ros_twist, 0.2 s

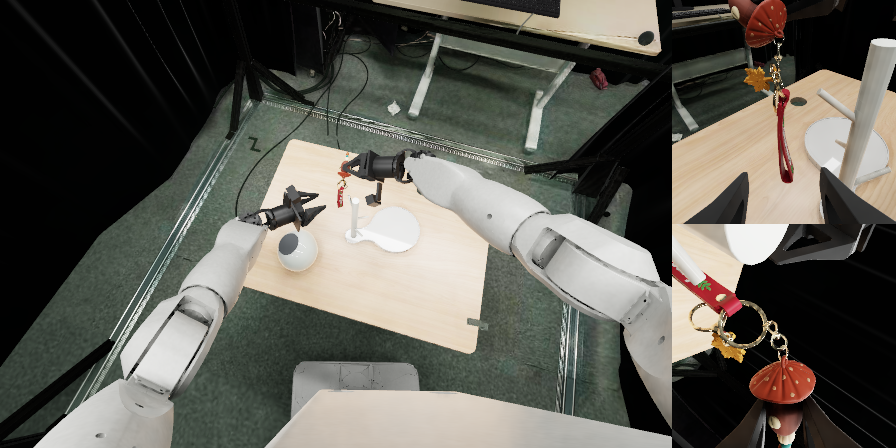R 675 42 277, 28 84 -46, -26 53 81, 23. L 608 128 199, 48 -85 -21, -87 -49 0, 43. Base. Camera 164 61 1064, 40 2 -92, 1 -100 -1

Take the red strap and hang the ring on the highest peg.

right_twist: {linear: {x: 0.000, y: 0.000, z: 0.000}, angular: {x: 0.00, y: 0.00, z: 0.00}}
right_gripper: {position: 0.000}
left_twist: {linear: {x: 0.074, y: -0.078, z: -0.023}, angular: {x: -0.03, y: 0.00, z: 0.05}}
left_gripper: {position: 0.040}
cmd_vel: {linear: {x: 0.000, y: 0.000}, angular: {z: 0.00}}
